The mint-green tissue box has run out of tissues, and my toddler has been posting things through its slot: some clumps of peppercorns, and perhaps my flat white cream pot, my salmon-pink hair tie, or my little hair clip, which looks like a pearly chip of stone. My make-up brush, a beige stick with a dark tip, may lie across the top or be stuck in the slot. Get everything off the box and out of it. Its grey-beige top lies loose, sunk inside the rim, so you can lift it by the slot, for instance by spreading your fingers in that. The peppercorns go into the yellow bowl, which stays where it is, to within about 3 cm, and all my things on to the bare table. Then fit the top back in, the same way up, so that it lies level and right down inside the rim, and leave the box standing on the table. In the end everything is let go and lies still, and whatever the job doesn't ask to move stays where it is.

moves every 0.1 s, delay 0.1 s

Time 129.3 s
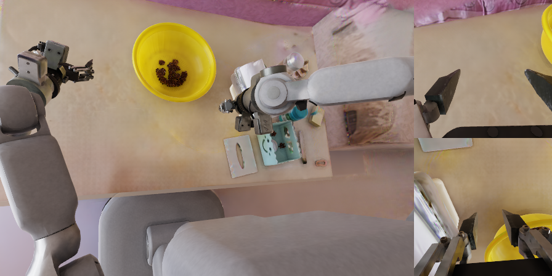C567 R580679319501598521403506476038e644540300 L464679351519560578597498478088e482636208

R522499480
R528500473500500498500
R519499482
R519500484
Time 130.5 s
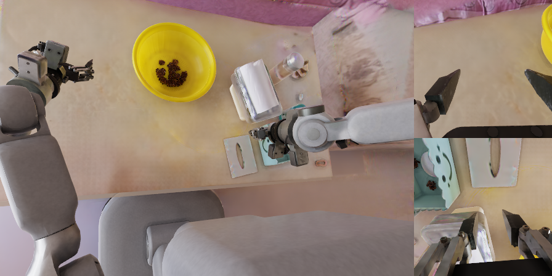C567 R609680301506597522404511474038e663535286 L464679351519560578597498478088e482636208

R531501499500500499500
R540502498
R525501500
R525501502500501498500
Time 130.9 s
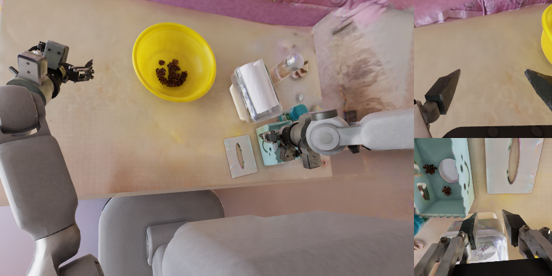C567 R620680299506597522404512474038e669532280 L464679351519560578597498478088e482636208

R531501505
R539502506501500498500
R526501504
R524503503
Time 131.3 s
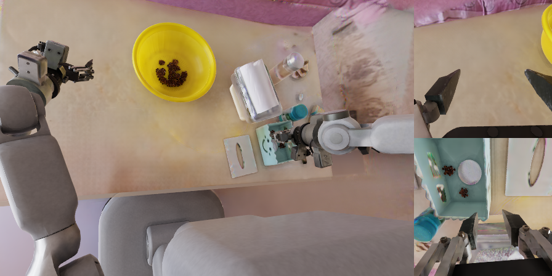C567 R632681301508597522405514474038e674530273 L464679351519560578597498478088e482636208

R530506505500500499500
R539508506
R524505504
R515514505
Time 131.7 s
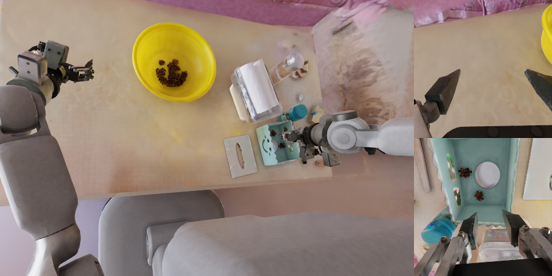C567 R643684302509597522405515474038e676530269 L464679351519560578597498478088e482636208

R509523507
R510525506e491516517
R507521505
R505513503
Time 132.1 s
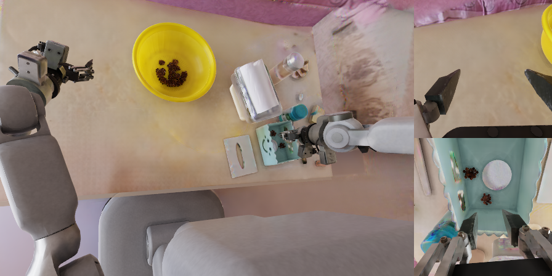C567 R647692304509597523405515474038e675534272 L464679351519560578597498478088e482636208

R502510503
R500510503
R500510503
R500509502
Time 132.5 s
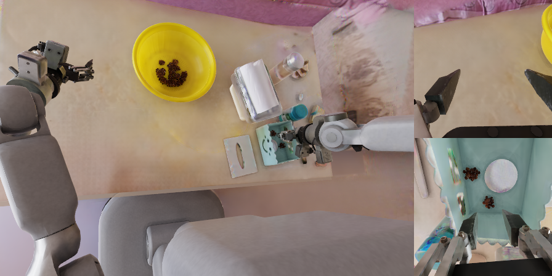C567 R648696305510597522405515474038e674537275 L464679351519560578597498478088e482636208

R500508503
R500507502
R500507502
R499506502
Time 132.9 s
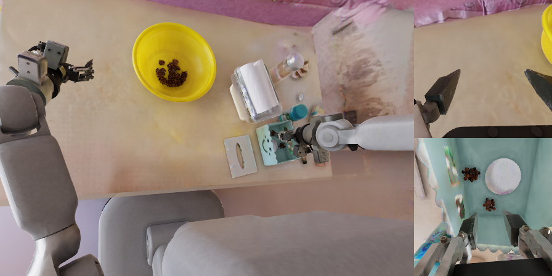C567 R649699306510597522405515474038e673540277 L464679351519560578597498478088e482636208

R499504502
R499501501
hold
R498500501
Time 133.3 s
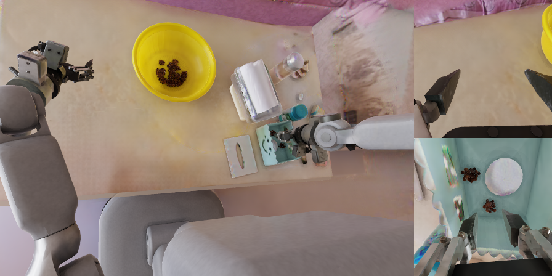C567 R648701306510597522405515474038e672542279 L464679351519560578597498478088e482636208

R498500501
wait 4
R500507503500499499500
R500515506
R501516506
R502514503
R503512502
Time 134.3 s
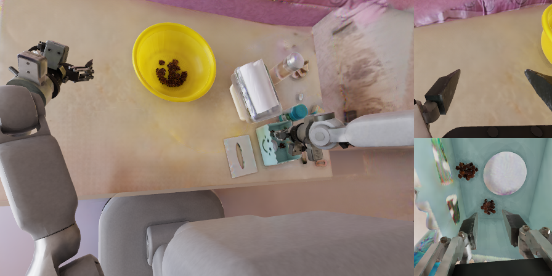C567 R648705308510597523405516473038e670545282 L464679351519560578597498478088e482636208

R502511502
R502508502
R501505502
R501504502
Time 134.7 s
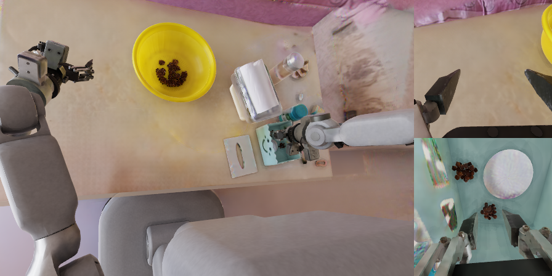C567 R649709309510597522405516473038e668548283 L464679351519560578597498478088e482636208

R501505502
R501503501500499500461
R501501500500499500461
R501500500500500500474
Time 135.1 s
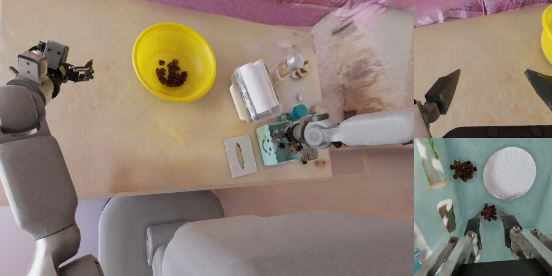C567 R649710309510597522405516473022e668549284 L464679351519560578597498478088e482636208

R502500500500500500484
R502500500500500500484
R502500500500500500484
R501489497
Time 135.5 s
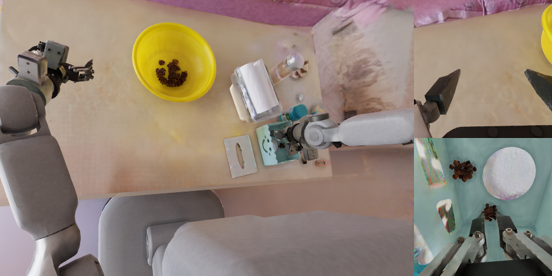C567 R649711309509597522405516472017e668548283 L464679351519560578597498478088e482636208

R499478494
R496467491
R494461490
R494459489
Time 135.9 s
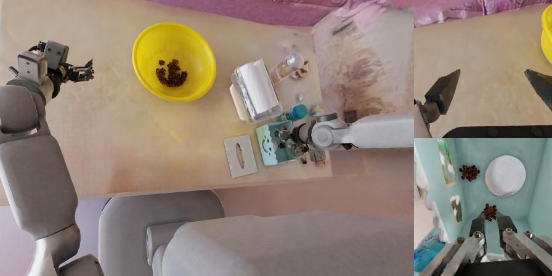C567 R648701306510597522405516472017e672541279 L464679351519560578597498478088e482636208

R494459489
R494466491e507473482
R494472494e503477486
R498484497
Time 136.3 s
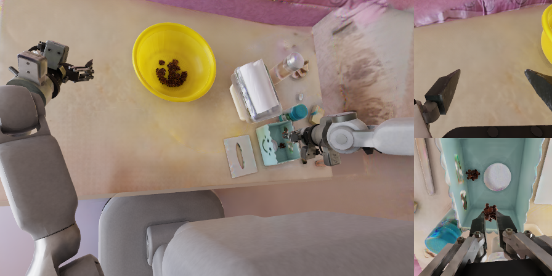C567 R646686302510597522405516472017e676530271 L464679351519560578597498478088e482636208

R499494499
hold
hold
hold
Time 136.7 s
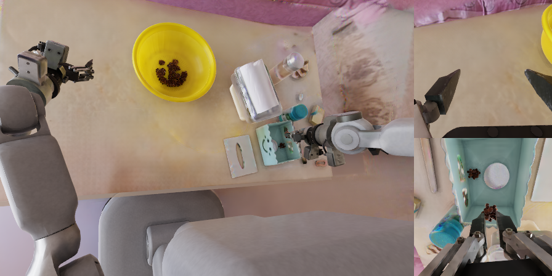C567 R646684302509597523405516472017e676527269 L464679351519560578597498478088e482636208

hold
R486495498500502500490
R472490496500504501490
R472491498500502502490
R472495498500502502490
R467497497501503502490
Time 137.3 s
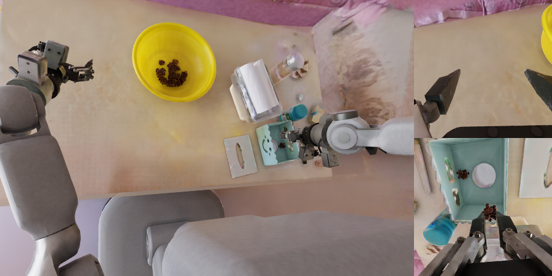C567 R638681301510597522404515478017e675528271 L464679351519560578597498478088e482636208

R460497496501503502490
R473498496
R472499497500501502490
R467499497500503502490
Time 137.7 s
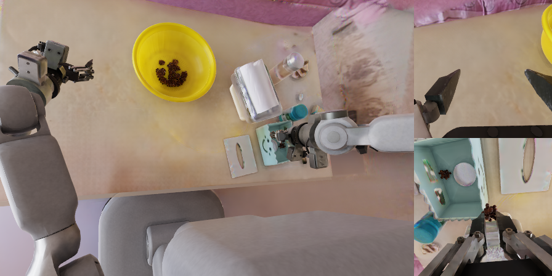C567 R627680300509597522402514483017e671531276 L464679351519560578597498478088e482636208

R459499497500503503490
R473500498
R473500501500501501490
R468500504500504501490
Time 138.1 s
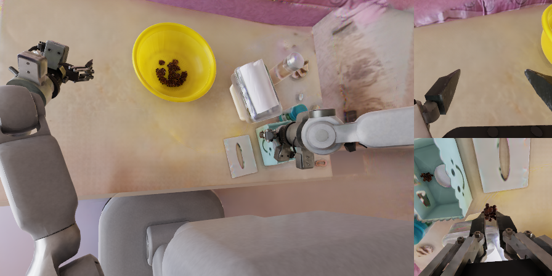C567 R614679299509597521401512489017e665534284 L464679351519560578597498478088e482636208

R459499509501503503490
R474500506
R476500511500502501490
R472501516500504501490
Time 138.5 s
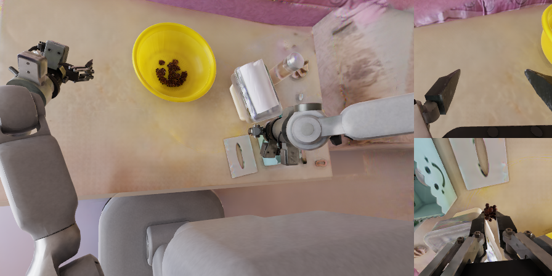C567 R603679301508598520401510493017e658538291 L464679351519560578597498478088e482636208

R464500523502503502490
R477500514
R479500517501502502490
R477501522500504502490
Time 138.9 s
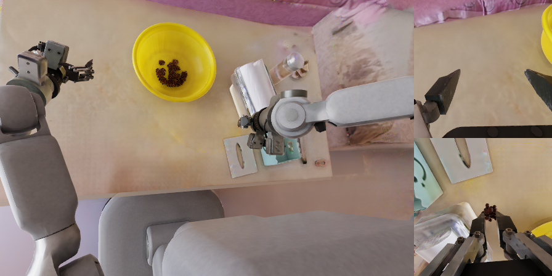C567 R593679309507597521400508498017e652540296 L464679351519560578597498478088e482636208

R471500528500504502490
R480500520
R481500521501502501490
R479501524500503501490
